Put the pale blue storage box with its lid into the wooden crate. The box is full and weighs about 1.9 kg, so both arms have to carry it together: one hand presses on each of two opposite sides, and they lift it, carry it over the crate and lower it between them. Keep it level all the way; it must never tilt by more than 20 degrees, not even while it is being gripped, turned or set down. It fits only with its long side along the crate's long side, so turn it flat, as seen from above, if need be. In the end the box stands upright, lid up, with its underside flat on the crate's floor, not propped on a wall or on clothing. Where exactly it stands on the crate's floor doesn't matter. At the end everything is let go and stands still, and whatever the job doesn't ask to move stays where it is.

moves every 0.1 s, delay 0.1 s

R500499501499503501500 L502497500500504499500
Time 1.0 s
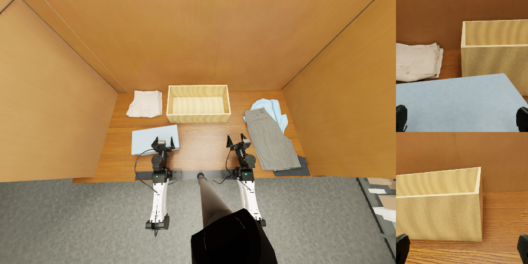C570 R560679315481503598597513518093 L440685311494513599600505505094

R500497502498506502500 L504494499499507498500
R490495504495506505500 L500489499497510497500
R483491505493507507500 L497482498497512496500
R466481506492505510500 L486469498497512496500
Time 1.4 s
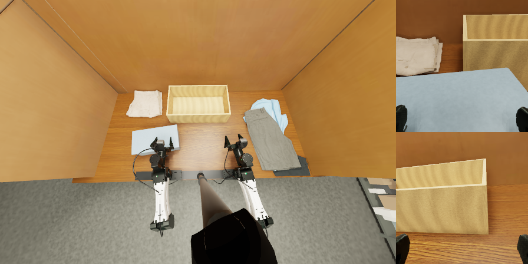C570 R554682315478510597597515520093 L437686311495518598600501504094

R455474508492504513500 L481464498496514497500
R442476509488503515500 L469463498494513497500
R433479510485501516500 L462462499493513497500
R426479510484500517500 L455463499493512497500
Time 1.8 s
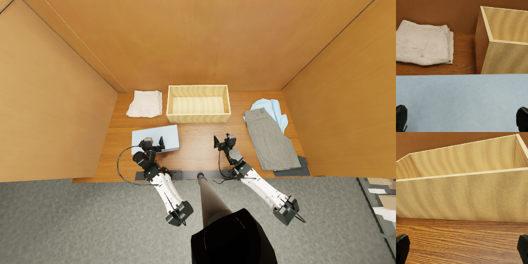C570 R533681315469525592594523526093 L423681309496532595599491507094

R422479510483499518500 L451463500493511498500
R420481508482498518500 L449468499493509498500
R418484506481496517500 L447472499493508498500
R415483505481495517500 L450481499492507496500
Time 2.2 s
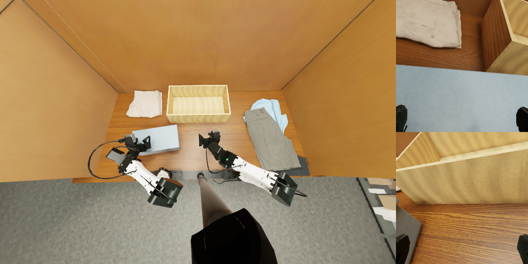C570 R507681317462543582591535524093 L406676307508550586595471508094

R412485503480493517500 L451487499492506495500
R411487501479493516500 L457497499491505492500
R411489500478492515500 L460505499490504491500
R420492499480493513500 L467510499490503490500
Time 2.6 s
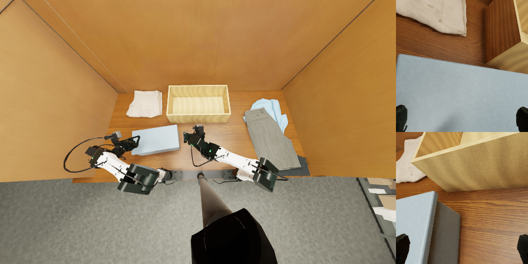C570 R481681319454556568586547520093 L393676306522560577588454510094

R428495498482493512500 L471513499491503491500
R447500497486495508500 L479511499493502492500
R460504497489496505500 L484509499496501494500
R475501496494498504500 L489503499
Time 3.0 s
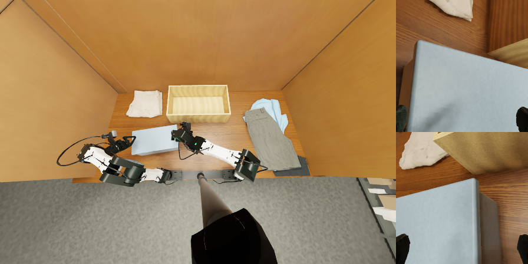C570 R462683319447565555582555515093 L386682306534564568580442515094

R483495497497499504500 L490498500
R487491497499499504500 L491495501502500503500
R489490499499499504500 L492495501502500502500
R489491499500499503500 L492495501502500502500
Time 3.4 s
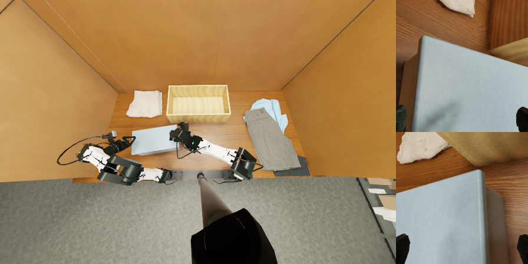C570 R460685319446567552582555514093 L385683306536565567579440516094

R489491499500499503500 L492495501502500502500
R492493499 L494497501
R496497499 L497498500
hold
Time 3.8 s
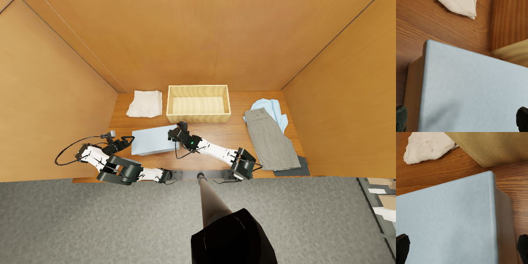C570 R457683319444565551581558514093 L384682306535565567580442515094

L499498501
hold
hold
hold
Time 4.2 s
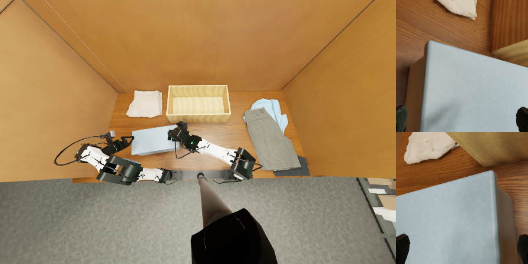C570 R457683319444565551580558514093 L383682306535565568580442515094

hold
R499512501 L500512502
R498524502 L500524503
R496535501 L507534502
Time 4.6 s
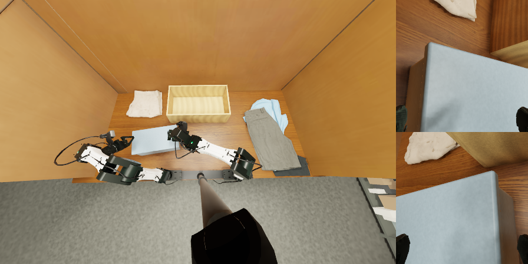C570 R456683319443564552580559515093 L382683306534565568581443514094

R498545497498500497500 L516539501499500496500
R495540495498500496500 L521530502498500495500
R493529494498501497500 L524519502498500495500
R492516495 L524509503499500496500
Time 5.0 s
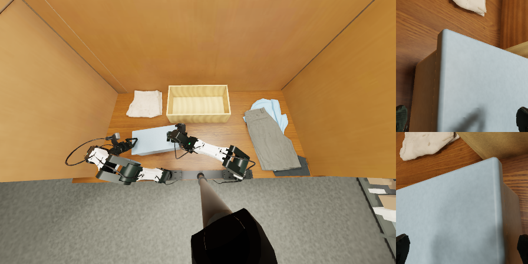C570 R453693319443565550580558515093 L384693306533564569581443514094

R489506498 L524502504
R488496499501501502500 L521497504
R490492497501499503500 L518495504500500498500
R490492497501499504500 L515496503
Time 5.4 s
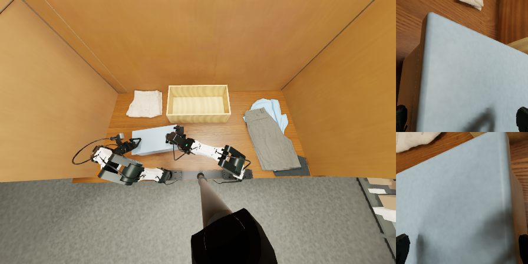C570 R450697317445567549581557514093 L389695307535564569579441514094

R491493497501499504500 L512498502
R491492498501499504500 L511498501
R491493498501499504500 L511499501
R491492498501499504500 L511499501
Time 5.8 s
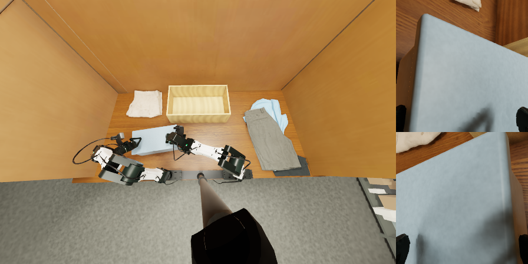C570 R450697317445567550581557514093 L389695307536563569579440515094

R492493498501499504500 L511499501
R492493498501499504500 L510499501
R492493498501498503500 L509498501
R492493498500498503500 L508498501
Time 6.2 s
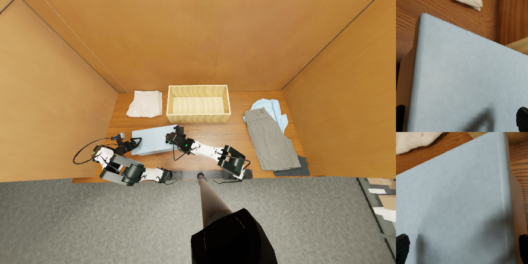C570 R450697317445567550581557513094 L389695307534564569580442515094

R492493497500498503500 L508498501500500497500
R492493497500498503500 L507498501501500497500
R492493497500498503500 L507498501501500496500
R492493497500498503500 L507498501501500496500
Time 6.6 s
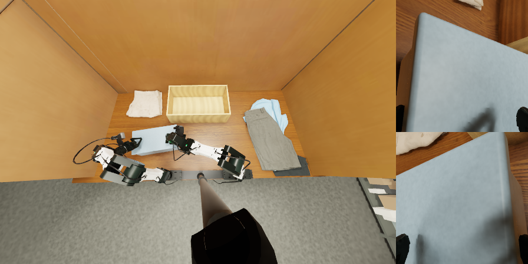C570 R450697317445567551581557513094 L389695307533565568581443515095

R492493497500498503500 L507498501501500496500
R493493497500498503500 L507498501501500496500
R493493497500498503500 L507498501501500496500
R493493497500498503500 L507498501501500496500
R493493497500498503500 L507498502501500496500
R493493497500498503500 L507498501501500496500
R489481498501497506500 L506491504503500497500
R485468499503497508500 L506484507506501497500
R483456500505497511500 L506476509509501498500
R481443501507497513500 L505469512512501498500
R476429497507495517500 L508462515515501497500
R470416492507493520500 L510455519518501496500
R461397478505486524500 L515439522520502494500
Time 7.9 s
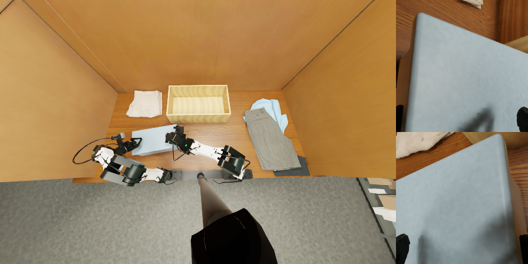C570 R450695318446566553582556513094 L390694307534565568580443515095

R451379463502480529500 L520425525521502491500
R451365460502479530500 L520413525522502492500
R452352458503479532500 L520406526523502494500
R457344458503479533500 L523401525522502493500
